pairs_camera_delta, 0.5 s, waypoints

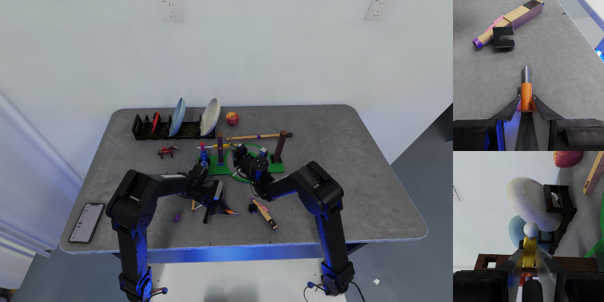R 22 -15 926, -53 -65 55, 3 63 78, 14. L -1 233 868, 73 55 40, -23 75 -62, 13. Camera 832, 1 -63 -78

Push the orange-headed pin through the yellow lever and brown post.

R: position x=+0 y=-1 z=-1 rotation rx=+0.1 ry=-0.1 rz=+0.0 grip=-14 | L: position x=-2 y=-42 z=-28 rotation rx=-2.6 ry=-5.3 rz=-10.9 grip=-13
